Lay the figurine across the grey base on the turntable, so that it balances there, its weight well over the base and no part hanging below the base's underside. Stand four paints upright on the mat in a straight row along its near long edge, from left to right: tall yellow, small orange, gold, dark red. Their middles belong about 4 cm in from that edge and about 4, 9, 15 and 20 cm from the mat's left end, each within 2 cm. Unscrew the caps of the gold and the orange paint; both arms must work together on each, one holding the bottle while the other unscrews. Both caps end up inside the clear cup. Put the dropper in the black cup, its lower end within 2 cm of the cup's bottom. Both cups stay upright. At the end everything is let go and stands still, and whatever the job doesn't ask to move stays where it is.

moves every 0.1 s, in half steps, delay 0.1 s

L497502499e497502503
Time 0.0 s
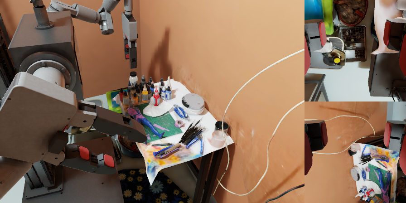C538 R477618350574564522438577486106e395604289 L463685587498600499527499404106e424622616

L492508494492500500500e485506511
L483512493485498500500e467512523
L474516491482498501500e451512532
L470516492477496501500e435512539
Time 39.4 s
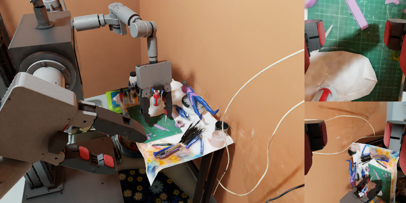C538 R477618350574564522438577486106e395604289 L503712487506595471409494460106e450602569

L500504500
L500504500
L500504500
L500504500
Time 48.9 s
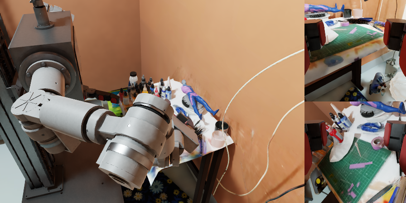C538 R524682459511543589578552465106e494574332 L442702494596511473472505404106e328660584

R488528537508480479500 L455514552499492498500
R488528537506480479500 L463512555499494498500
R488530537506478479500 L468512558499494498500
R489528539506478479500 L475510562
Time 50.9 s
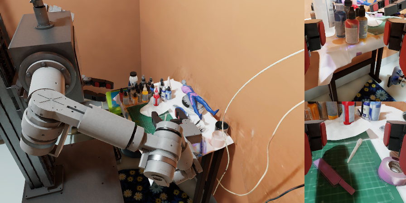C538 R515710490483529594598499518106e505621364 L430710540597509478478505403106e334649605

hold
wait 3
R501500502500500500460
R499502504500500500460
R499502504500502500486
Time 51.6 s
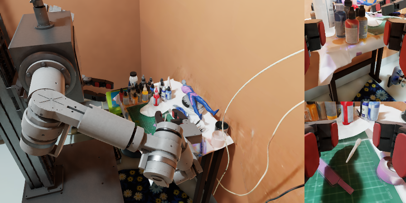C538 R516710490483529594598499517067e505621364 L430710540597509478478505403106e334649605

R499502504500502500489
R499500504500500500510
R499502504
R499502504e500504487
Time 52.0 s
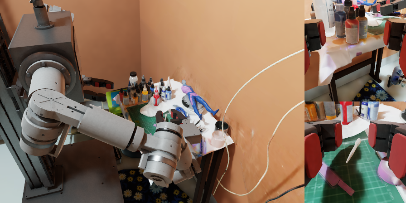C538 R516711490484529594599500516056e505621363 L430710540597509478478505403106e334649605

R499500504500502500500e500504485
R497502503
R499502504500502500507
R499502504500502500505
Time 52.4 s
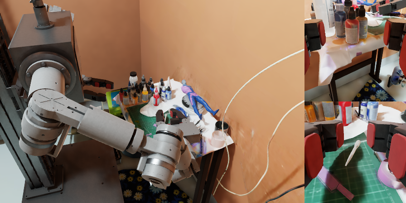C538 R516711492485529595599500515053e505622362 L430710540597509478478505403106e334649605

R499502504
R499502504
R499500504e498508488
R499500504e499510484
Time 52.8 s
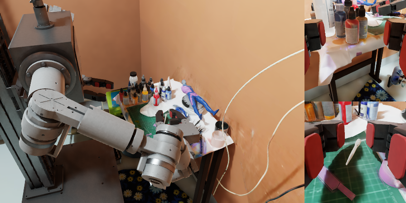C538 R516711493486529595599499515046e505622362 L430710540597509478478505403106e334649605

R499502503500502500506
R499502504500502500505
R499502504
R499502504
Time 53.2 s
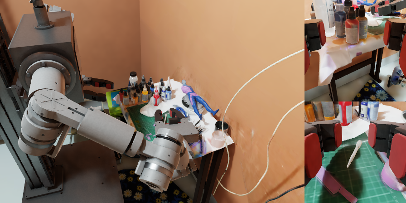C538 R515712493487529595599500514056e505623360 L430710540597509478478505403106e334649605

R499502504502502499500
R499502504e498512488
R499502504500502500507
R499502504500502500505
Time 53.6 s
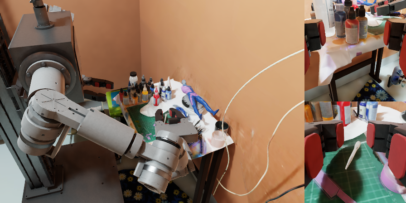C538 R515712494488528595599499513053e505624359 L430710540597509478478505403106e334649605

R499502504
hold
R499502504e496512487
R499502504e495516483
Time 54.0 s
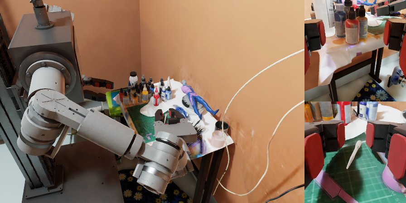C538 R515712495489528595599499512045e505625358 L430710540597509478478505403106e334649605

R497504503500500500506
R499504504500502500506
R499502504
R499502504
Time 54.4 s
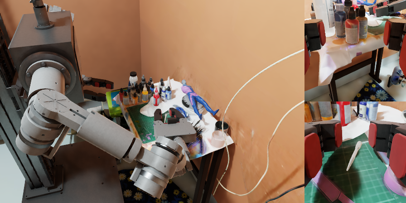C538 R515713496489528595599500512056e504627356 L430710540597509478478505403106e334649605

Re496514487
R499504503e495518483
R498506501500500500507
R498504501
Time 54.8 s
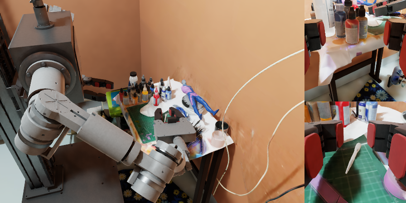C538 R515713497489528596599499511054e503629355 L430710540597509478478505403106e334649605

R501504502
R501506502
R499504503e495514489
R499504503500502500506e494514487
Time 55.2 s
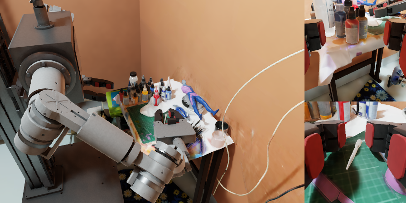C538 R515714497489528595599500511046e503631355 L430710540597509478478505403106e334649605

R498506501500502500506
R500504500
R500504500
R500504500
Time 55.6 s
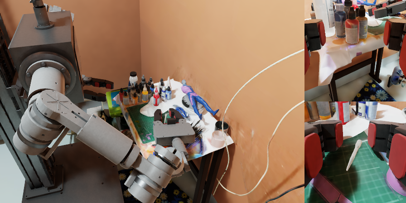C538 R515715497490527596599500510051e502632353 L430710540597509478478505403106e334649605

R500504500
R501504502500500500507
R501506502500500500505
R498504501
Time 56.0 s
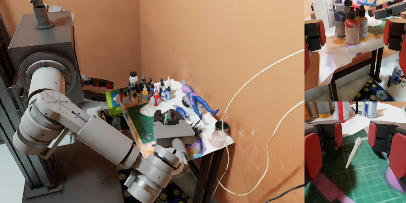C538 R515716497490528596600500510056e502633354 L430710540597509478478505403106e334649605

R498504501
hold
R500502500
R500504500500500500508
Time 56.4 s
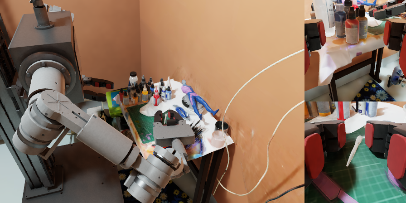C538 R515717497490528596600500510049e502634354 L430710540597509478478505403106e334649605

R500504500
R500504500
hold
R498504501
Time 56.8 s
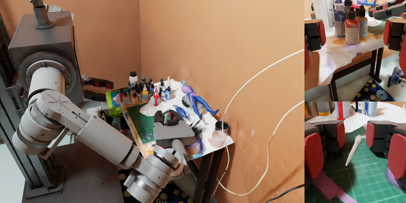C538 R515717497491527596600500510048e502634354 L430710540597509478478505403106e334649605

R500504500500500500505
R501504502
R500504500
R500500500
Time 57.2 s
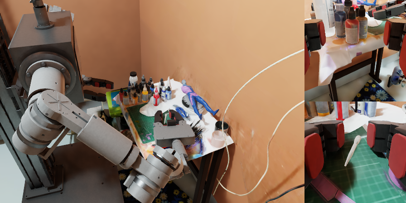C538 R515717497491527596600500510053e502635355 L430710540597509478478505403106e334649605

hold
hold
hold
hold
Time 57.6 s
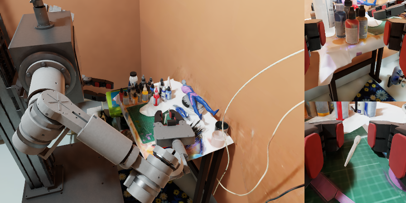C538 R515717497491527596600500510053e502635355 L430710540597509478478505403106e334649605

hold
hold
R500502500500500500460 L525516501500502500460
R499502498500500500460 L550530499500502500460
R500500500500500500492 L556528497
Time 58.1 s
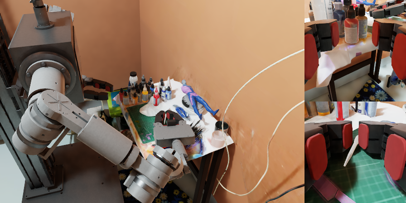C538 R515717497490527596599499510012e502635355 L433712540597509478477504403063e335650605

R500500500500500500492 L553526496500500500505
R500502500 L549518495500500500505
L542510495
L539508492e526516502
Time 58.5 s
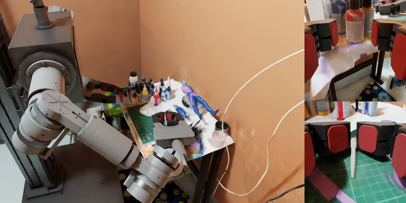C538 R515718497490527596599499510002e502635355 L444717539597509477477505403064e340654605

L541504491e528516502
L524502497500500500460
L506500498500500500460
L502500499500500500474
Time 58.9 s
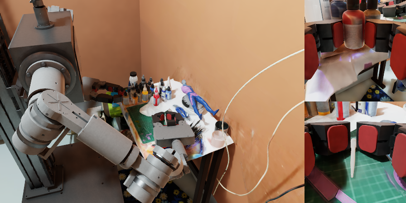C538 R515718497490527596599499510002e502635355 L451717538597508478477505403023e344656605

hold
hold
hold
L484488503
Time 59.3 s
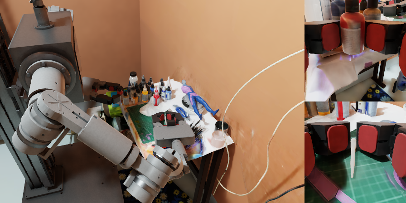C538 R515718497490527596599499510002e502635355 L451717538597508478478505403004e343655606

L471476507
R499494496 L480484504
R500488494 L494496502
R503484489
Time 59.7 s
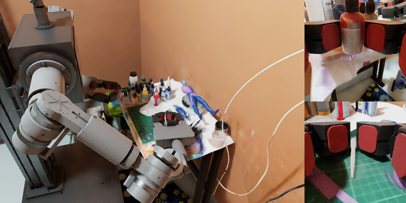C538 R515717497491527596600500510002e502634354 L447715539597509478477505403004e342653607

R502476487
R502468487
R504466486
R504480492
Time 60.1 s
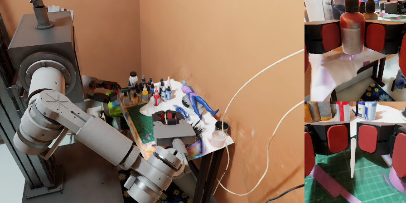C538 R515712494491527596600500510002e503630350 L447715539597509478477505403004e342653607

R501494497
hold
hold
hold
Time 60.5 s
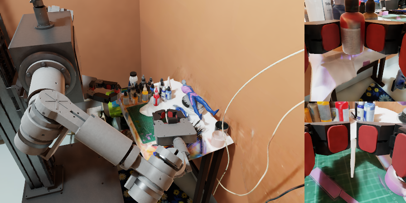C538 R516710494491527596600500510002e503627348 L447715539597509478477505403004e341653607

R506484471496498499498 L472492504
R509470441491496499498 L443484511
R514462418489496497498 L452480467500504500497
R519454406489496497498 L472480423500506500497
R528452408483496493498 L495482401500506500497
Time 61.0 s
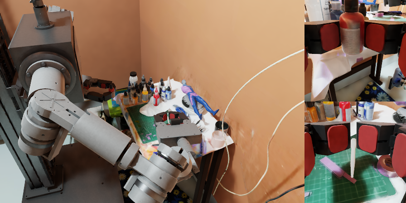C538 R517704480488534593599500512002e503615340 L439711535597509476476506403003e339652606

R538450413479498486498 L510486398500506500497
R547458435476504478498e473402448 L519490398498508501497e517540467
R553466456475506474498e471412461 L521492399500508500497e523542468
R551476469473506473498 L538492405499510498497
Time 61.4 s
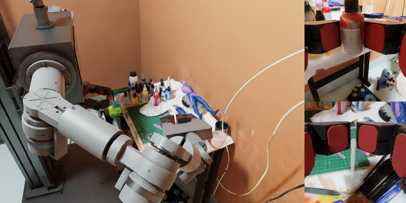C538 R525695464494550587599491512002e500594330 L440709512595509471470505405003e340659599

R551478482475506472498 L551494409497510499497
R554476485477506472498 L565498419500510500497
R552478486477508472498 L577500430500512500497
R550480487475508472498 L586504440500512500497
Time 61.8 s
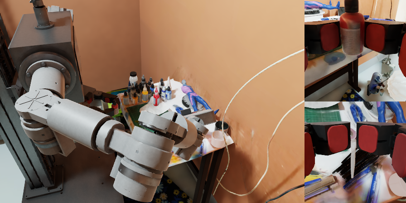C538 R536690460510565576596473511002e495578330 L451708493592509463462505407003e347666593

R550480487475506472498 L590504445500512500497
R556482491475504472498 L593504448500512500497e578526495
R557486495473504475498 L593506448500512500497e586524492
R559490501471502475498 L588504452500510500497
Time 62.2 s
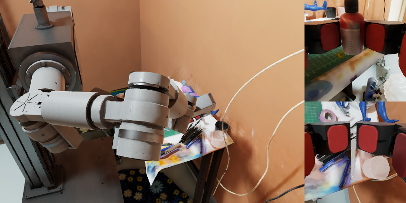C538 R547687457526575561589457513002e492563342 L471709482589509455455505411003e360671592

R563494506470500478498 L581504452500510500497
R568506517467496483498 L560508465500508500497
R570516529465494488498 L541510477
R569524539464492492498 L529516485
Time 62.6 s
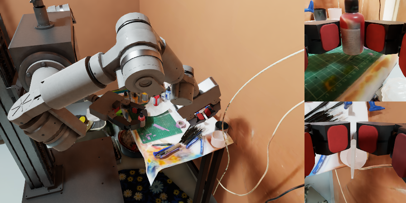C538 R561688459538582543583449524002e485553372 L486711473586509450449505414003e373674589

R565532547466488498498 L521520487e532504488
R548536540475490499498 L517522488e531504486
R529538527484494501498 L518520490
R522536518490496501498 L511512495
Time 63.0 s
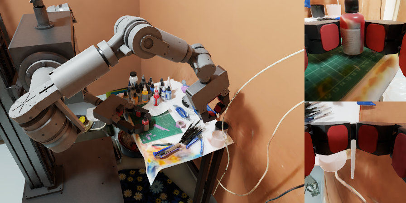C538 R575695468537589526580455540002e482566404 L491716471586509450449505414003e379676585

R517538514
R518536511 L493500504500502500540
R516538510 L486500509500502500540
R508522506500500500521 L482502510500500500529
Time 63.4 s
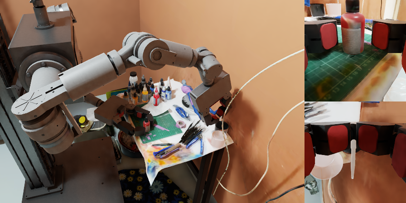C538 R579701471537589525579455541002e485576407 L491716471586509449449505414039e379676585

R501504502500500500521 L482500510500500500517
R498498501498500501519 L483500512
R500496500 L483500512500500500506
R499492498500500500509e507494489 L467494521500500500507
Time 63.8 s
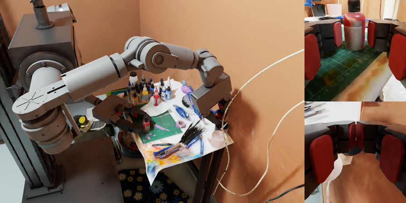C538 R580702471537590525580456541022e486578407 L487716473586509449448505414058e377675588

R497488499500500500510e507488487 L449490531
R487466491 L428488537500490500540
R474444483 L414488541500480500540
R452434475503500501540 L409490543500476500516
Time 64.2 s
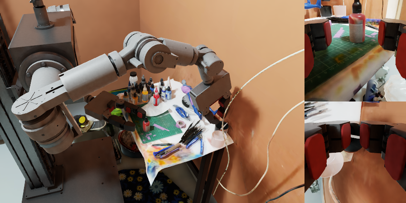C538 R578698469537590524580456542023e485572405 L475714481588508454453506412097e368673590

R432434469505498503540 L406490542500474500508e426504458
R418446465505498503540 L407488543500470500500
R413458464505498503540 L409488545501468502500
R422468470505498503521 L423488555498468501500
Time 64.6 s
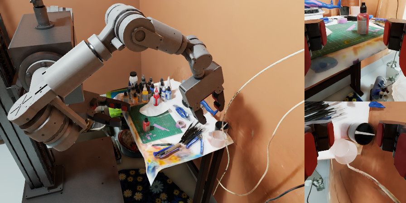C538 R562686462535590527580457541092e475553398 L455711490596508473472506404106e351674581

R433472473505500503510 L434492564498466501500e453498437
R466482485 L452496574500466500500
R495494497 L467498582500466500500
L477500587500466500500
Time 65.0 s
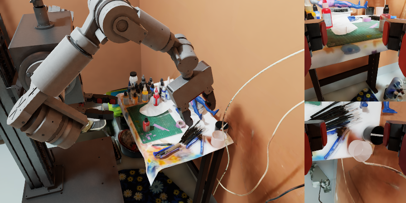C538 R551682457533590529581457540106e469544390 L442709503600508497496505400106e341673568

L483500589500466500500
L488502577500470500500
L489502566498474501500
L494500535498486501500
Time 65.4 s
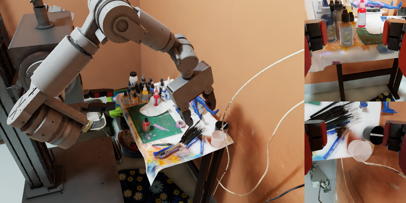C538 R551682458533590529581457540106e469544390 L439709522597508522522504403106e337672559

L499500509e508504498
hold
hold
hold
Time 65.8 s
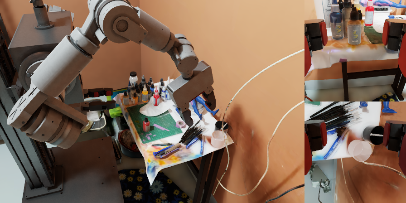C538 R551682458533590529581457540106e469544390 L438710523597509524524504403106e338673558

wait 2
L521516508500504500460
L543530516500506500460
L550530518502506499495
L549524516500506500500
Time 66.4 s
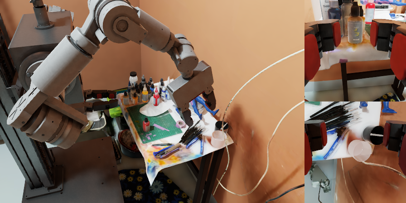C538 R551682458533590529581457540106e469544390 L444714526597508521521505402058e340674562

L544516514500504500508
L539508511500502500505
L538506509
L540504507
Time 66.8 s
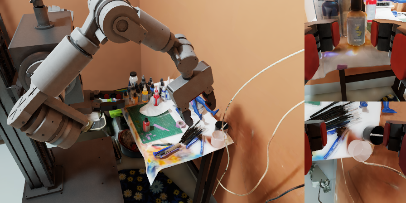C538 R551682458533590529581457540106e469544390 L453717528598508519519504402062e345675566

L522502504500500500460
L504500501500500500460
L503500501500500500471
hold
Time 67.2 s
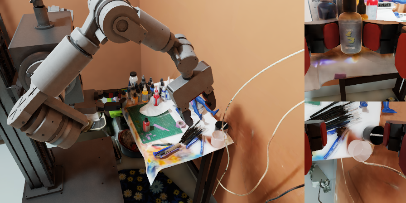C538 R551682458533590529581457540106e469544390 L458717529598508519519504402008e347676567

hold
hold
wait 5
R484494509502510506500 L484488495
R467488516504520511500 L468476491
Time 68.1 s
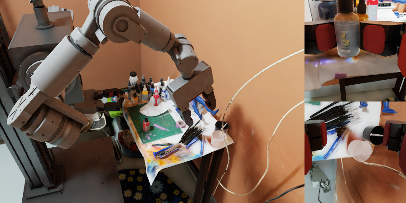C538 R550682458532590528583459537106e467543392 L457716529598508519519505402002e346676567

R455486522506526513500 L463470468500504500498
R449484526507528515500 L464470446500508500498
R450482528507530517500 L484476429500520500498
R448484527505530517500 L502482418500530500498
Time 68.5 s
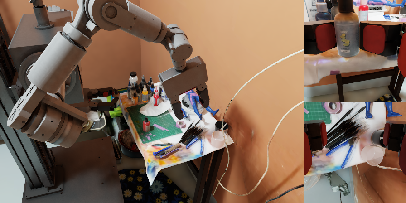C538 R541679463528592527592466520106e461542397 L450711521599509514514504401002e344675568

R449484526505530517500 L512486417502532499498
R449484526507530517500e483496507 L517488419502532499498e538504549
R448484527507530515500e486494502 L532488427506532498498e551504556
R449484524505530515500 L547488435510532497498
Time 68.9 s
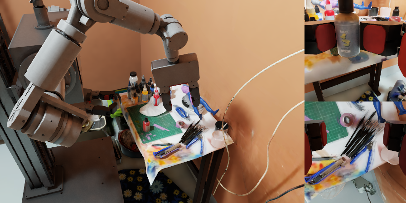C538 R530675468523594526597478496106e456542402 L453708503599508490490506401002e349674576

R449486524505530517500 L566488450515528495498
R449490524507530517500 L582490460521526494498
R450492522507532515500e485492498 L592492472523522493498
R450492522506532513500e486490494 L595490481524518490498
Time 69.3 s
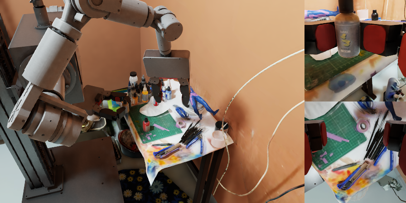C538 R519672474517595526596490472106e451542404 L468706493595508471470519406002e361674588

R449496518506532513500 L581492485520516492498
R449498518506532513500 L569494487517514493498e563488527
R449500518505532511500 L538496495510506497498e540494513
R451500517505532511500e480490496 L510496499
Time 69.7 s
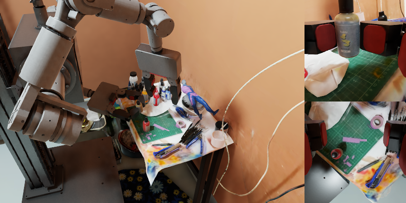C538 R509671478514595526586501449106e446540404 L484704491593507463463533413002e373672594

R450504515505532511500e489490491
R452506513505532511500
R452506513505534509500
R452508513505534509500
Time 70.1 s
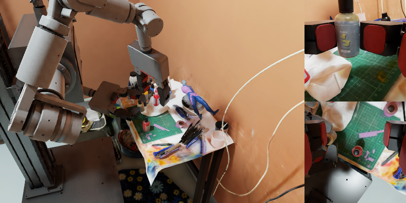C538 R498672481513596527571510430106e441539404 L485703491593507463463534414002e374672594

R451510511503532510500e480494498
R451510511503534510500e485492492
R451510511505534509500
R453510510505532509500
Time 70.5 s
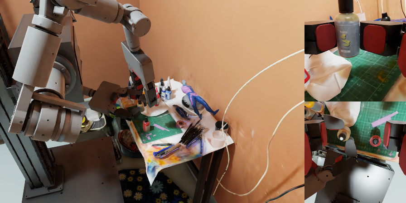C538 R487675483512596526549517415106e435538405 L485703491593507463463534414002e374672594

R457508511504530507500
R461506510504526507500e490494495
R480504504501512504500e500496494
hold
